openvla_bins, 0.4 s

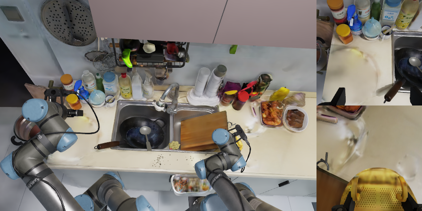R 434 213 1239, 52 24 82, 37 80 -47, 68. L -405 37 998, -2 6 100, 100 -1 2, 88. Camera 1314, 4 -52 -85

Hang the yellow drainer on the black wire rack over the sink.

70 91 76 133 110 91 80 128 128 128 128 128 128 255
